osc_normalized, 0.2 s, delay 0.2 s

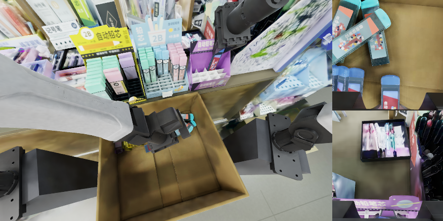R 296 -254 259, 63 4 -78, 6 -100 0, 27. L 79 -12 21, 7 -34 -94, -98 -20 0, 27. Camera -42 -28 519, 48 -7 -88, -14 -99 0

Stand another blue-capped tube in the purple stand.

[-0.004, 0.000, -0.019, 0.000, 0.000, 0.000, 0.55, 0.000, 0.000, 0.000, 0.000, 0.000, 0.000, 0.51]
